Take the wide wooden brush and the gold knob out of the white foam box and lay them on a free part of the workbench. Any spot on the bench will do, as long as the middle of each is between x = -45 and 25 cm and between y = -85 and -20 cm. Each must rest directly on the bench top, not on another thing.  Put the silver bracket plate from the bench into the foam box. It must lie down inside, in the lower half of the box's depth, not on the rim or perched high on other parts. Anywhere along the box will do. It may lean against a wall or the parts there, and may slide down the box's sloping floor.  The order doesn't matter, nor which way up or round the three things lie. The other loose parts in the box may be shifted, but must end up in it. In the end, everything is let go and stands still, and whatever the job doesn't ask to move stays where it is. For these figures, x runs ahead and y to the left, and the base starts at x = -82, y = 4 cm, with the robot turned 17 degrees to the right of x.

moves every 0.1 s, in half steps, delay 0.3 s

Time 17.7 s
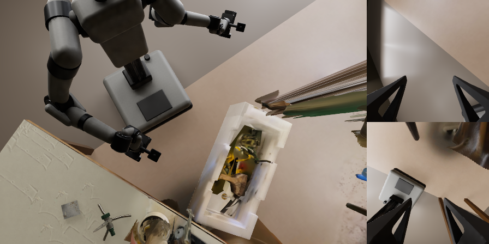C579 R460789272516598493453501411064e388733311 L571836452551577539481554418089e476755417

B519504505
B519504506
B519504506
B519504506
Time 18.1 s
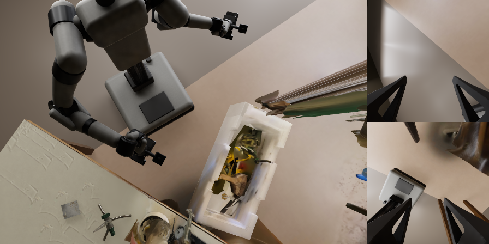C579 R465789269516598493455501411064e393733307 L574836450550577539482554418089e479755414

B518504506
B518504505
B518504505
B519504506
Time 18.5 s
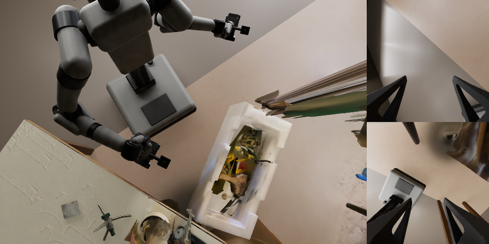C579 R469789265516598493456501410064e397733302 L576836448550577540483554417089e482755411

B519504506
B519504506
B519504506
B519504506
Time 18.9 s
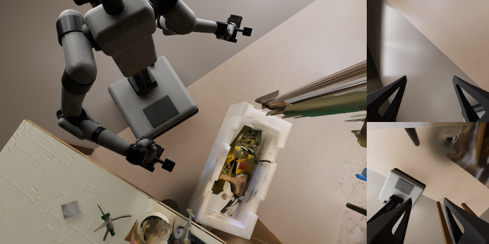C579 R474789262516598493457501410064e401733298 L579836446549577540484554417089e485755408

B519504506
B519504505
B519504506
B518504506
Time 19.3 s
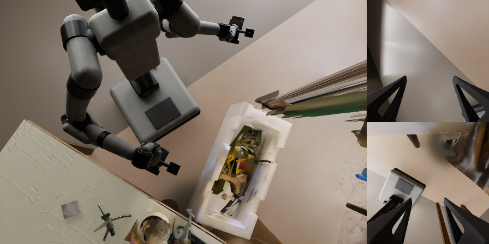C579 R479789259516598493458501409064e405733294 L581836444549577541485554417089e488755405

B518504506
B518504506
B519504505
B519504505
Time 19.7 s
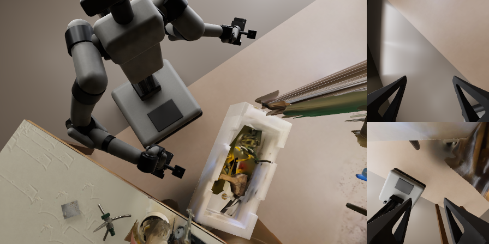C579 R484789256516598494459501409064e410733290 L584836442548577542486554417089e491755401

B519504506
B519504506
B519504506
B519504506
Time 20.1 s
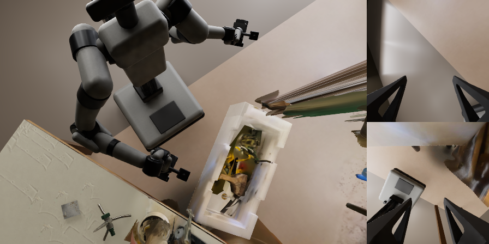C579 R488789253516598494460501408064e414733286 L587836440548577542487554417089e494755398

B519504506
B519503506
B519503506
B518503506
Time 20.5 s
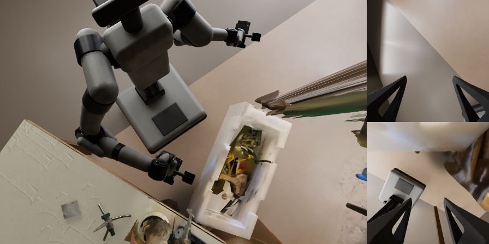C579 R493789249516598494461501408064e419733282 L589836438547577543488554417089e498755395

B518504505
B518504505
B519504506
B519504506
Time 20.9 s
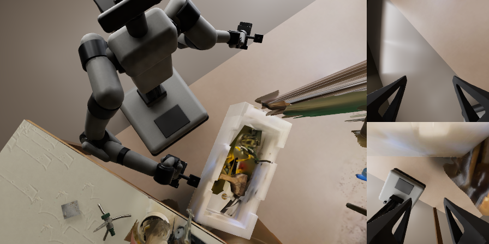C579 R498789246516598494462501407064e423733278 L592836436547577543489554416089e501755392

B519504506
B519504506
B519504506
B519504506
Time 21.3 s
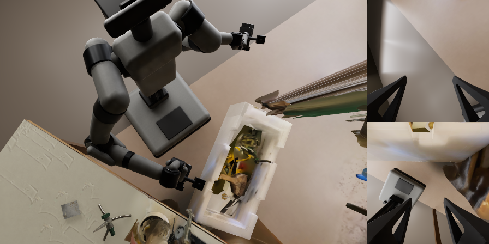C579 R503789243516598494463501407064e428733274 L594836434546577544490554416089e504755389

B519504506
B519504506
B519504506
B519504505
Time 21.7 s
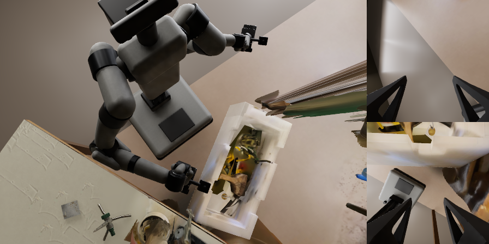C579 R508789240516598495465501406064e433733270 L597836433546577545491554416089e507755387

B519504505
B518504506
B518504506
B518503506
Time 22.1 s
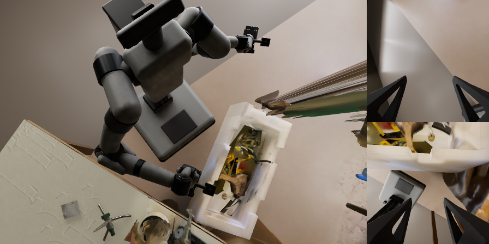C579 R514789238517598495466501406064e437733266 L600836431545577545492554416089e510755384

B519503506
B519503506
B519504506
B519504506
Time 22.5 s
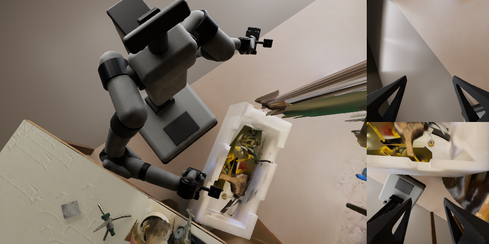C579 R519789235517598495467501406064e442733263 L602836429545577546493554416089e514755381

B519504505
B519504505
B519504506
B519504506
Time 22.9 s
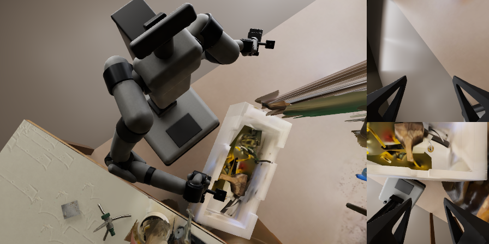C579 R524789232517598495468501405064e447733259 L605836427544577546494554416089e517755378

B519504506
B519504506
B518504506
B518504506
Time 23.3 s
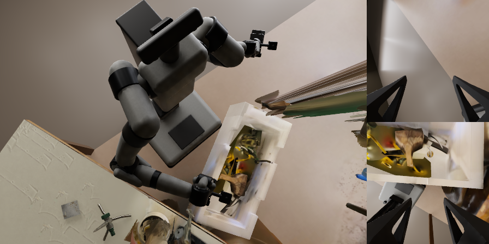C579 R529789229517598495469501405064e452733255 L608836426543577547495554416089e520755375

B518504505
B519503506
B519503506
B519503506
